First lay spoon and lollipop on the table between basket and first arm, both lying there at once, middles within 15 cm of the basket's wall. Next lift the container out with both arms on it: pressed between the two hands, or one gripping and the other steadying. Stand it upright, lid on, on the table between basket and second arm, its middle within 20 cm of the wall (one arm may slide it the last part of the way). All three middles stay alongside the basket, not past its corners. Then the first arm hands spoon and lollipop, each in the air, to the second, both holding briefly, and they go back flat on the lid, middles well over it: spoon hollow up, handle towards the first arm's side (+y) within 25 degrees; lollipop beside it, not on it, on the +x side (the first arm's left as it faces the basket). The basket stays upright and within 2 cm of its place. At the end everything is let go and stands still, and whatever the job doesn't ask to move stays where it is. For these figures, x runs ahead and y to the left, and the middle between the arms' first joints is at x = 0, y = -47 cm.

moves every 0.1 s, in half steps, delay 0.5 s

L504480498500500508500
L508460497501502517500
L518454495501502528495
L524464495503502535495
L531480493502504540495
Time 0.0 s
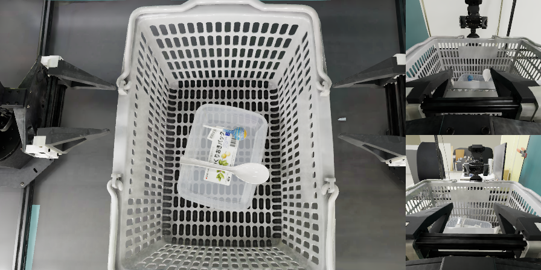C576 R543618288401490502502499600066 L460625291600503498498499400066

L535490491502504542500
L543496485500504544500
L550498484502504542500
L556504481502506542494
L560508479500506541494
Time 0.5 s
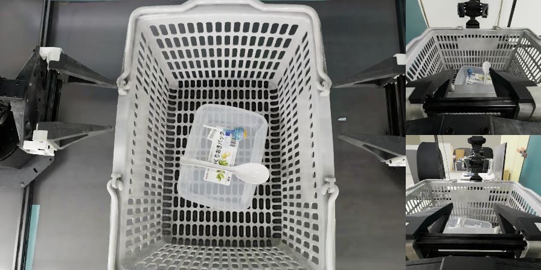C576 R543618288401490502502499600066 L463622291596526497497499400061

L561512478500506541494
L561516475500506541500
L558520475499506540500
L554524477500506538500
L550528475500504538495
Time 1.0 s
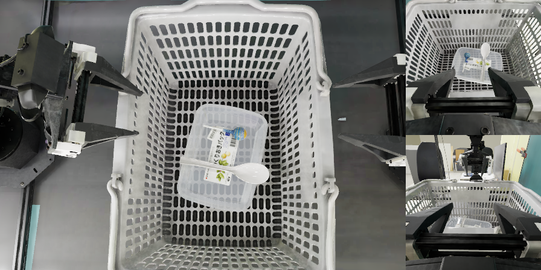C576 R543618288401489502502499600066 L473626289581559495495498400055

L546534474502504540495
L540540474503506541495
L537544474504508539500
L526552475507510534500
L517552475507514528500
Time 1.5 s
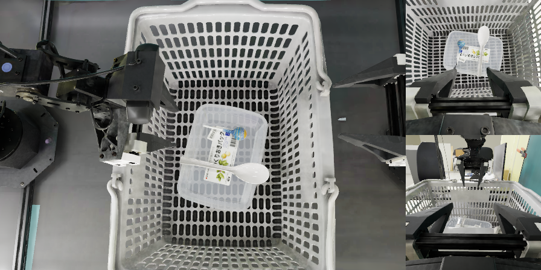C576 R543618288401489502502499600066 L486636285556583494493497400050

L510540480506514520500
L506530484503512511495
L504520487504510504495
L502514489503508500500
L500510489503508500500
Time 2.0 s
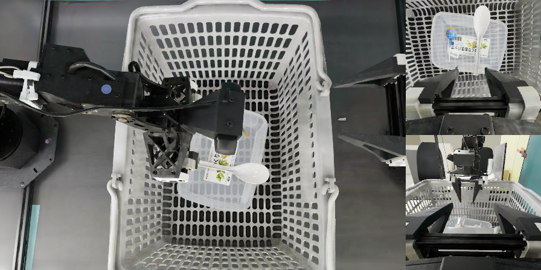C576 R543618288401489502502499600066 L492652281526596495490498401046

L498506490501508499500
L495506493500506500500
L495504493500506500500
L497502492
L497502492501506499500
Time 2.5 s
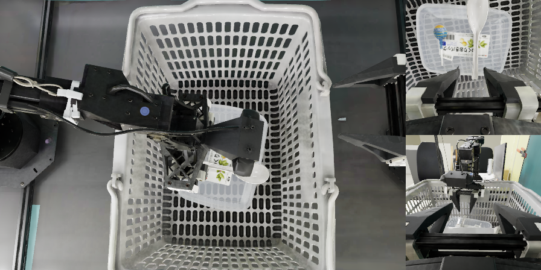C576 R543618288401489502502499600066 L493661279518598497484500401041

L498500490501506499500
L498494493
L497490492
L498486493
L498484496
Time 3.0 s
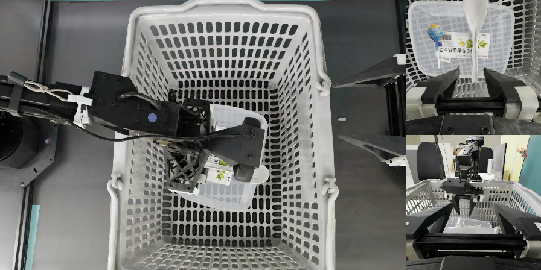C576 R543618288401489502502499600066 L492665279516599497482500402041

L498484496
L497484494
L498484493
L498484496
L498484496
L498484496
L497486494
L497484494
L498484496
L497484497
L498484496
L498484496
L500484494
L501482496
L498484496
L498484496
L500482497
L500482497
L500484494
L501482496
L498484496
L498488496
L497494494
L497498494
L498500493
L498500493
L498502493
L498502493498498496500
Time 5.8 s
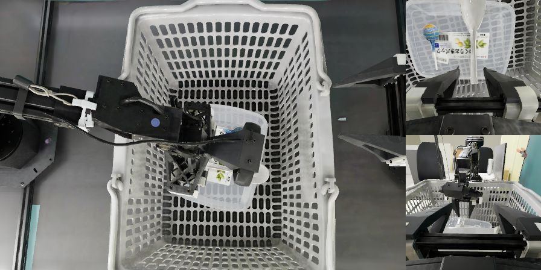C576 R543618288401489502502499600066 L492667278515599498481501402041

L497504494
L497504494
L498504496
L500506494
L500506497
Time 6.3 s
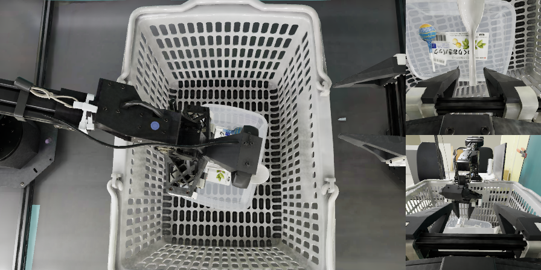C576 R543618288401489502502499600066 L491669278515599498480501402041

L500502494
L498500496
L498498496
L498500496
L498500496
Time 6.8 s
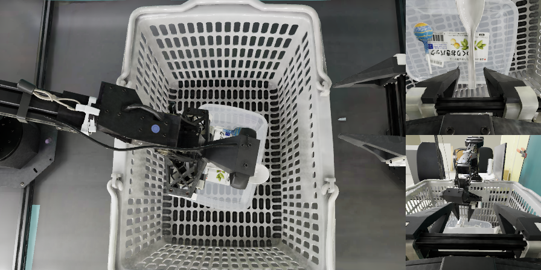C576 R543618288401489502502499600066 L491673278516599498481501402041

L498498496
L500498494
L498500496
L499500499
L500500500
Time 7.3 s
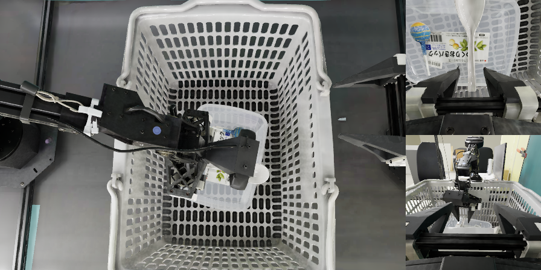C576 R543618288401489502502499600066 L491674278516599498481501402041

L500500500
hold
hold
L499498499
hold
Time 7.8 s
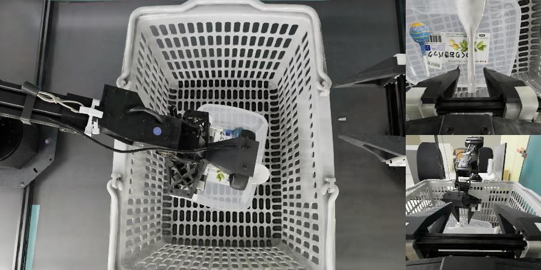C576 R543618288401489502502499600066 L491675278517599497481501402041

L499498499499500499460
L499498499500500497460
L497498494499500499473
L494496492500500500490
L495496490500502500490
L493496490499502501490
L494496492
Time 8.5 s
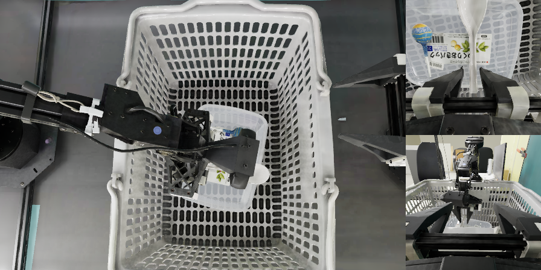C576 R543618288401489502502499600066 L492675279518598498481501402011

L493498490
L494496492
L494496492
L494498492
L493498493
L494496492
L493498490
L494496492
L493498490
L494496492
L498456490499502499490
L504414490497504497490
L509370490495508493490
L515338489497512486490
L501326487494516483490
L487330488495518485490
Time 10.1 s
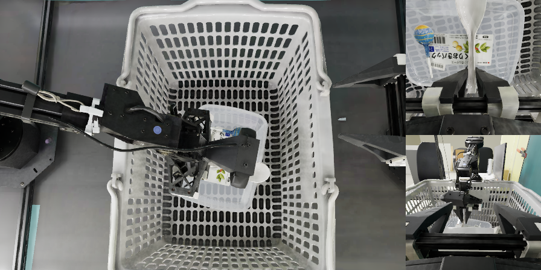C576 R543618288401489502502499600066 L492675279517599498481502402011

L467334486494520483490
L451340482495522485490
L425352478494528483490
L407368471495532485490
L405400473494530486490
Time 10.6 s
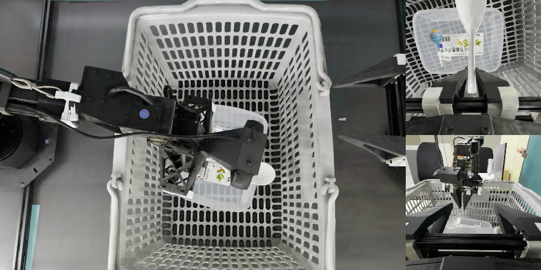C576 R543618288401489502502499600066 L492650277517598495472500404011

L408430475495526490490
L411450478495524493490
L436466484497518494490
L433480487495518493490
L423494486497520494490
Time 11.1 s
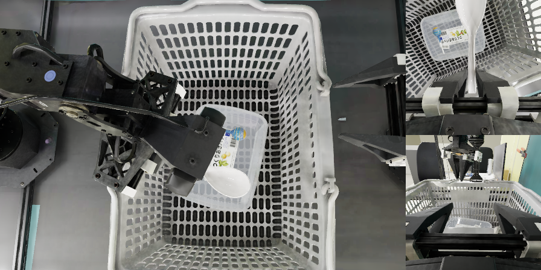C576 R543618288401489502502499600066 L478624273523596488454500411011

L412492484495522493490
L434494483495516493490
L439508487495514493490
L433522490495516493490
L425528490495518493490
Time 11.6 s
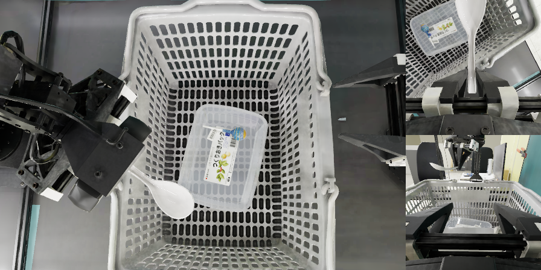C576 R543618288401489502502499600066 L462620270524596483441500419011

L442522490497514494490
L449534494497510494490
L449546496495510493490
L442554495495512493490
L459542495497508494490
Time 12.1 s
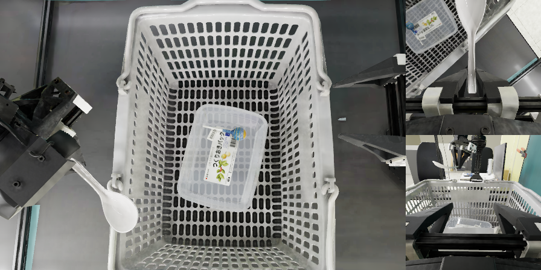C576 R543618288401489502502499600066 L447623268526594478432502427011

L463548496497506494490
L463560499497506497490
L462570500497506494490
L472552498497504497490
L474556498497504497490
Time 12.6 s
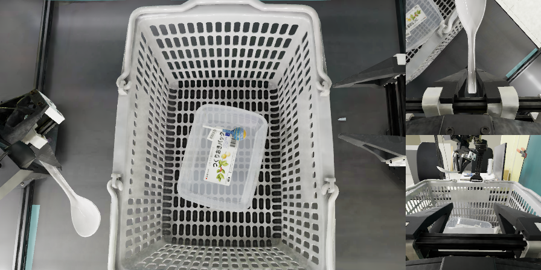C576 R543618288401489502502499600066 L436632268528593475427504432011

L476566500497504497490
L473576503498502496490
L480558501
L485560502
L483570504501502499490
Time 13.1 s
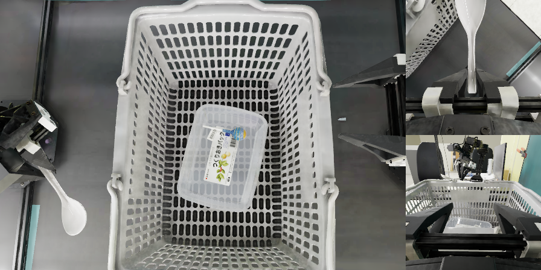C576 R543618288401489502502499600066 L429644269531591473426505433011

L482582508
L487560505
L492560506503500503490
L495570509505498507490
L495582512507498510490
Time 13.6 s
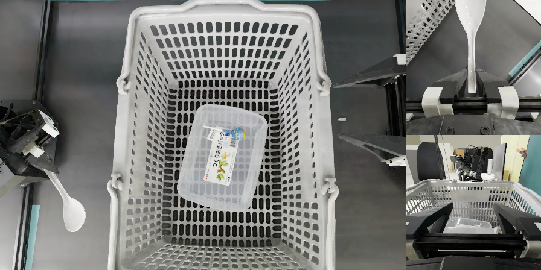C576 R543618288401489502502499600066 L425659270533590473425507434011

L496564510506498508490
L512560511509498514490
L526566513514500521490
L526562513512500522490
L533550509512500519490
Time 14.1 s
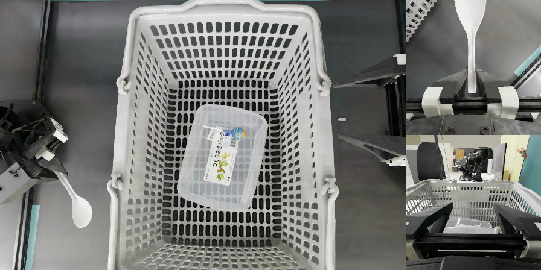C576 R543618288401489502502499600066 L423674272532592475425508435011

L540538504509500517490
L540532501506500514490
L531522502503500508490
L524518500503500506490
L520518499502500504490
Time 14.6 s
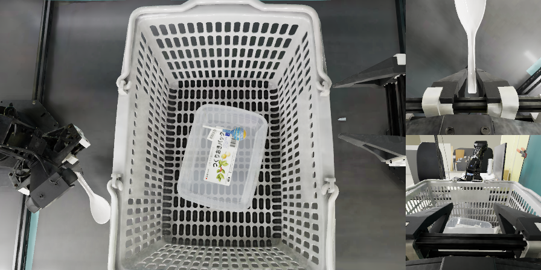C576 R543618288401489502502499600066 L425687275519597483423504436011

L518516501
L517514499500500503490
L514508499
L513508498
L510510498
